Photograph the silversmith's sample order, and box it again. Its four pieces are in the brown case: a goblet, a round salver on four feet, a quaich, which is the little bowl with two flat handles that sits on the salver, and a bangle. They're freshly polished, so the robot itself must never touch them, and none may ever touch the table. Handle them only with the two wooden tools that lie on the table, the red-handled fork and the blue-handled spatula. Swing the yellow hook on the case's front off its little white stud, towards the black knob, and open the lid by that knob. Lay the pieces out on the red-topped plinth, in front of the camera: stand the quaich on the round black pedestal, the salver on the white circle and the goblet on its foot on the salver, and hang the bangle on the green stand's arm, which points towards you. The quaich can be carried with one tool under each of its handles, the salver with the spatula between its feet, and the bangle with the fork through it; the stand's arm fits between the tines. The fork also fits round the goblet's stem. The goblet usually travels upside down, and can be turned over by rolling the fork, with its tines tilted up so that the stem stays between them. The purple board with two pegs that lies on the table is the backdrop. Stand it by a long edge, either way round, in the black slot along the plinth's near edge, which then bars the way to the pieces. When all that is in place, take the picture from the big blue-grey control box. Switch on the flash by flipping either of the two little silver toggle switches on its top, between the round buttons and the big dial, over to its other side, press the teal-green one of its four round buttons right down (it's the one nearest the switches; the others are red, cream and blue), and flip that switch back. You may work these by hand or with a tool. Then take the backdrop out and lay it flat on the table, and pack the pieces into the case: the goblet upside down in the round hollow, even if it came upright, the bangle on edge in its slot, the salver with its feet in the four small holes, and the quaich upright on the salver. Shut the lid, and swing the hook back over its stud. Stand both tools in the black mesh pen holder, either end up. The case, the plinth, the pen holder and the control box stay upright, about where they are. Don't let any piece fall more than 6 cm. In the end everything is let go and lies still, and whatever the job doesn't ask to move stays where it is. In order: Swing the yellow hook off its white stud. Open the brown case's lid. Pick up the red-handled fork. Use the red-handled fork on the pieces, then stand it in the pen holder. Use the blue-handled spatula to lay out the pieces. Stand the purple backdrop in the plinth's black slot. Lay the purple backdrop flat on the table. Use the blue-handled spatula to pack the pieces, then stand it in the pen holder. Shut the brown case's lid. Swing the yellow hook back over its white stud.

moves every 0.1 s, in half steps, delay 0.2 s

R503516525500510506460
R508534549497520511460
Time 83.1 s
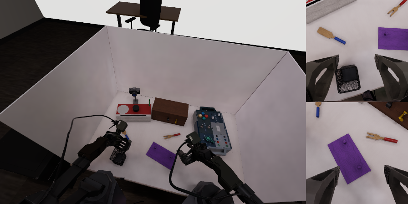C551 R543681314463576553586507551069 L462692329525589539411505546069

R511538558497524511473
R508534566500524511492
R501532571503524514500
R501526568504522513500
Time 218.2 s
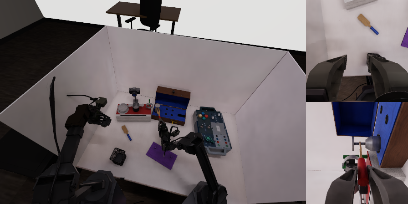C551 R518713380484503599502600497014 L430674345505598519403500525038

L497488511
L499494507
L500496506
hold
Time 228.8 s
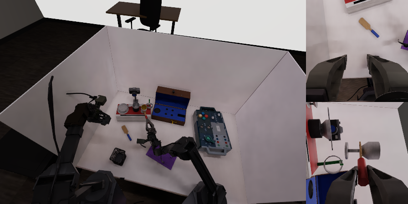C551 R491697369467475591507403476013 L430671347505597522403499525038

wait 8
R470506499497500497490
R439510497491496494490
R424514496490494493490
R414518494487494493490
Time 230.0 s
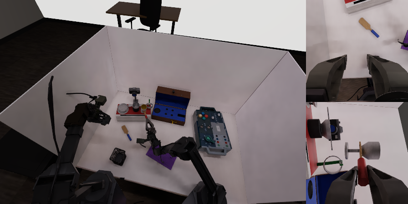C551 R488697370467477592506403478013 L430671347505597522403499525038

R414516500487496493490
R438518501491498494490
R434526502490496493490
R427526510489496492490
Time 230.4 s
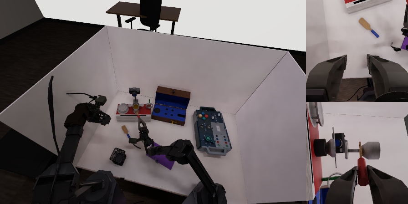C551 R476697369464482592505402483013 L430671347505597522403499525038

R442524508491498494490
R441524515490498496490
R434528528490498493490
R447524523491498494490
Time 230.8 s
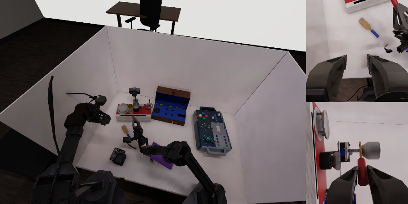C551 R467698371463487592503401488013 L430671347505597522403499525038

R452522535493498496490
R454524547493500496490
R463524544494500494490
R472520546
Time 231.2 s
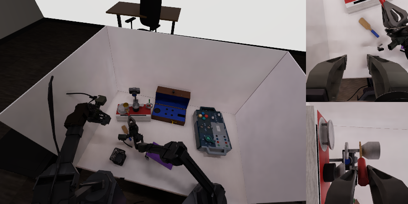C551 R458700377462492592501400492014 L430671347505597522403499525038

R478520546496500496490
R481518543
R484514537
R486516529
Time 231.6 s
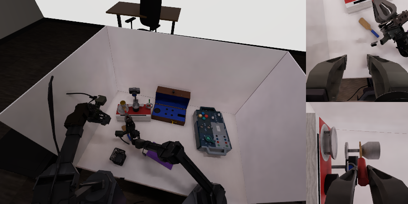C551 R452702384461496592499400495014 L430671347505597522403499525038

R488516521496500499490
R488514519
R488510519496500499490
R490510521
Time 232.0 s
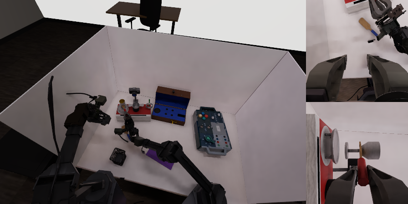C551 R450704388461497592499400496014 L430671347505597522403499525038

R490510519496502499490
R492512514
R496510510
R497506506
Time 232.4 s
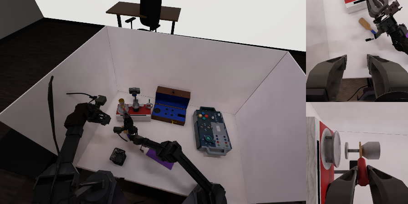C551 R448704390462499592499400499014 L430671347505597522403499525038

R497506506
R499506504
R497506506
R500508503
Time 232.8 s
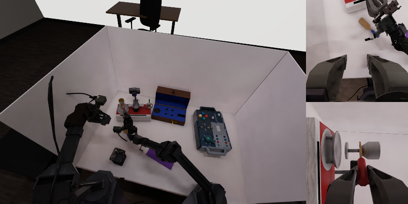C551 R448705391462500592499400499014 L430671347505597522403499525038

R501502504
hold
hold
hold
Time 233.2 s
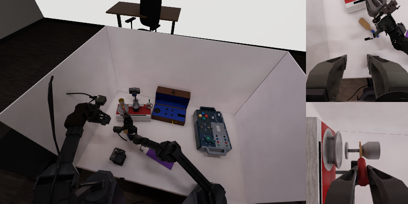C551 R448705391462500592499400499014 L430671347505597522403499525038

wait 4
R499500501
R499506501
R500512500
R500516500
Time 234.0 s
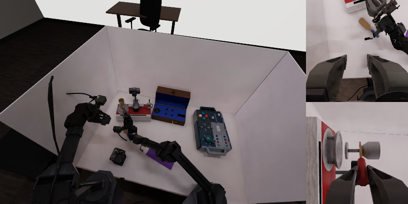C551 R448705391462500592498400499014 L430671347505597522403499525038

R500516500
R499506501
R499510499
R500508500
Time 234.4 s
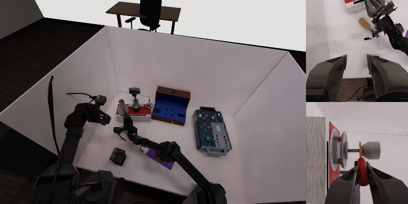C551 R448709391462501592497400500014 L430671347505597522403499525038

R500510500499498501490
R499512499
R501516499497500500490
R501516499
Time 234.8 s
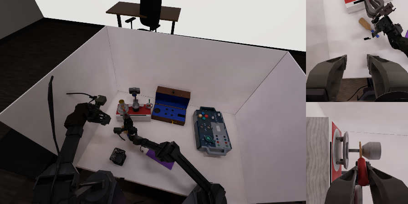C551 R448710391461500592498400499014 L430671347505597522403499525038

R501510499
R499504496
R497502497
R500504497
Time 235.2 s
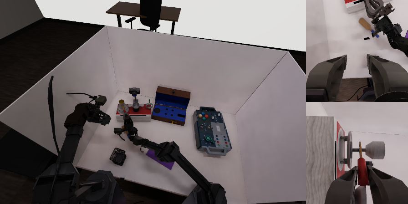C551 R448712391462501592497400500014 L430671347505597522403499525038

hold
R499504496
hold
R500504497
hold
R501500499
R503496497
R504494490
R504492484
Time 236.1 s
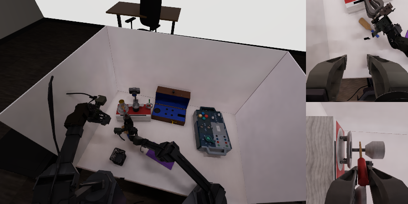C551 R448712391462501592498400500014 L430671347505597522403499525038

R504482482500500500490
R500470477
R498466476500498503490
R495468476
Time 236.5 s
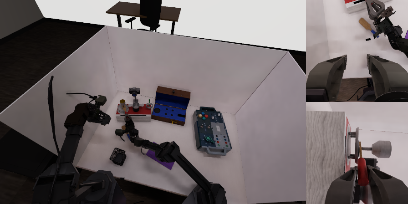C551 R451715389463503593496400502014 L430671347505597522403499525038

R498468476
R497466475
R495468476
R495474479
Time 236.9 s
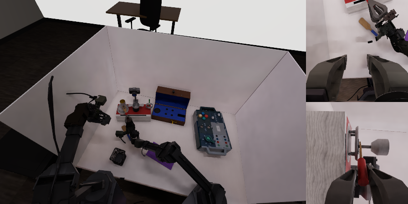C551 R452715386463504593496400503014 L430671347505597522403499525038

R495478482
R495480482
R494480483501498501490
R493478487
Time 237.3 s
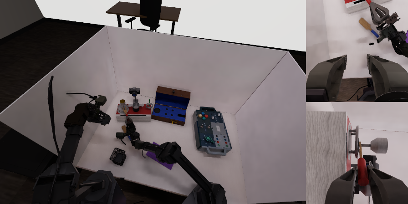C551 R453715383463504593496400503014 L430671347505597522403499525038

R493476490
R491476492
R491478494
R490480493
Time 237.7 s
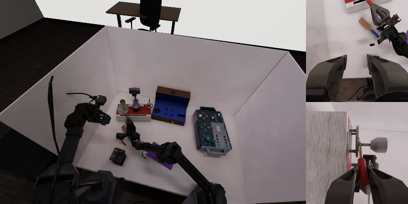C551 R453715382463504593496400503014 L430671347505597522403499525038

R490476493
R491480494
R494486497
R497494497
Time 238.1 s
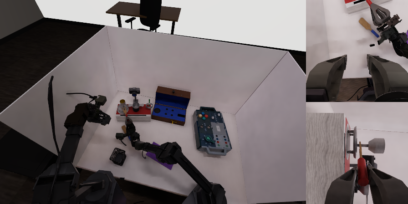C551 R453713382462504593497400503014 L430671347505597522403499525038

hold
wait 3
R507498476
R515492453
R525476443493496496490 L499504499499502499500
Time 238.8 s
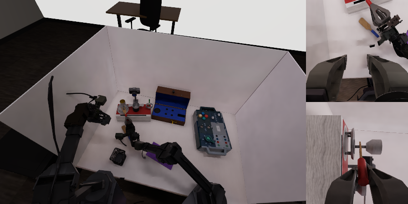C551 R453712381462504592497400503014 L430671347505597522403499525038

R533460446483492492490 L499510499496500499500
R533458460483492492490 L500510500
R545462471483494495490 L513516498497512497500
R556466474483494497490 L528520497499522496500
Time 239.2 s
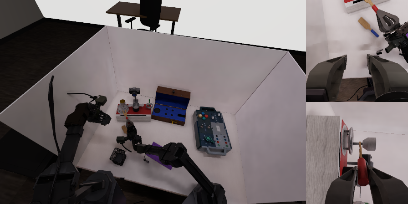C551 R456707372459510591494400508014 L430672347505598521403500526038

R560458475484494499490 L541526495497528494500
R547476492490498499490 L531518494497520497500
R552486489492496506490 L530520492496520496500
R563490481490492513490 L534526491497524494500
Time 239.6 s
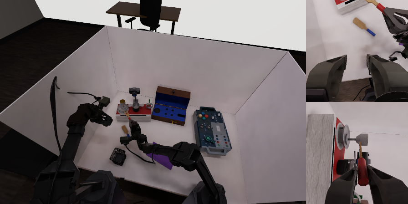C551 R464696366455518587494402517014 L435675347510598520407502538038

R570482479492490514490 L538528489497526494500
R576486479489490517490 L547532489496530493500
R576492473486488523490 L552536489494536492500
R556502482490490516490 L541530489496526493500
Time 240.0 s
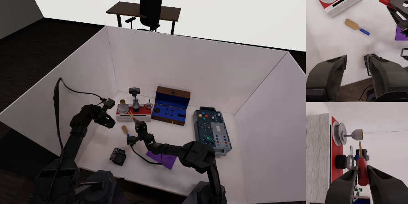C551 R475691361447517583504403523014 L441679346515597517414505551038

R558506481488490516490 L542530488497528492500
R565510474481488520490 L549534486497534492500
R573506471475486523490 L559540485496538490500
R577506472475488523490 L562542485494540489500
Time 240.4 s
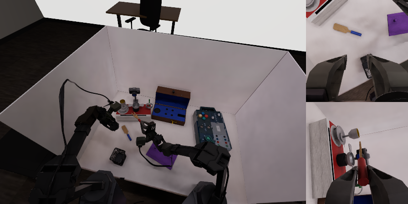C551 R483687357440516578515406530014 L447683345521597513424508565038

R574510469473488522490 L563542483496540487500
R572512469472490520490 L562542485496540487500
R570512471469490520490 L565542485496540487500
R569514469469490520490 L566542483497540486500
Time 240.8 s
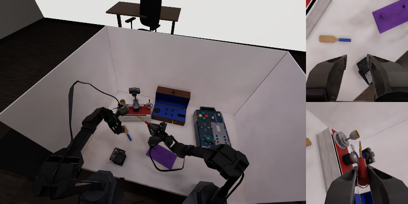C551 R495684351431515571529416546013 L458690343530595505444514581038

R570514468468492519490 L566540486500540486500
R572516469465494519490 L566536492500540486500
R570516468464494518490 L569538492501540484500
R572516469464496518490 L571538490501538484500
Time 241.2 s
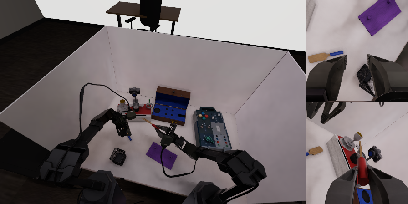C551 R508680344424516563539433564013 L470698341537593494470518594038

R572516466462498516490 L572538489503538483500
R573516465462500516490 L572536489503538483500
R576516465461500515490 L572536492505538483500
R577518466458502512490 L573538490505538483500
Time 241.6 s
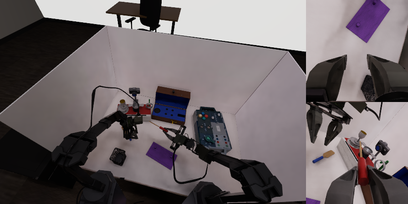C551 R521677338420518558545454576014 L482706339543589485496519598038

R552520478470502508490 L551522494504524487500
R551520477472504503490 L549522492504522487500
R558518469465506505490 L555526492505526486500
R555518478470508505490 L547522492504522487500
